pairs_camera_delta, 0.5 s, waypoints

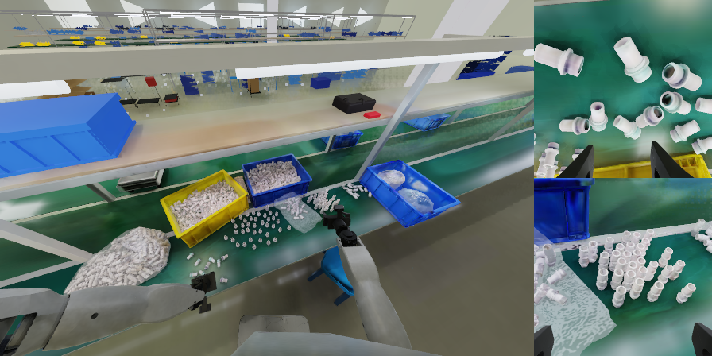R 374 204 848, 10 -34 94, 99 -9 -13, 89. L -289 500 743, -10 34 93, -97 18 -17, 37. Base. Camera 980, 1 -69 -72

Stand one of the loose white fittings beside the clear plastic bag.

R: position x=+0 y=+0 z=+0 rotation rx=-0.1 ry=+0.0 rz=+0.0 | L: position x=+0 y=+0 z=+0 grip=+1 | base forward=+25 left=+4 turn_left=-1.0
